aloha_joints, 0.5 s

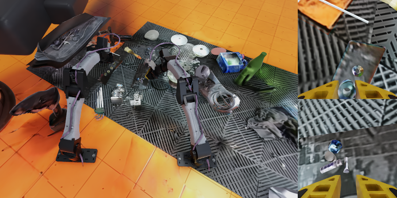R joints 16 155 140 -51 -44 -46, 530 -32 41, 7 75 -66, 96 -23 -15, 16. L joints -7 145 131 -37 -3 -11, 633 237 73, 63 -3 -78, 5 -100 8, 17. Camera -173 -49 848, 54 0 -84, 3 -100 2
[-0.129, 2.532, 2.278, -0.643, -0.057, -0.190, 0.18, 0.286, 2.704, 2.435, -0.899, -0.772, -0.811, 0.17]

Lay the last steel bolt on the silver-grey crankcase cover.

[-0.133, 2.524, 2.133, -0.489, -0.066, -0.312, 0.11, 0.323, 2.705, 2.348, -0.775, -0.758, -0.769, 0.17]
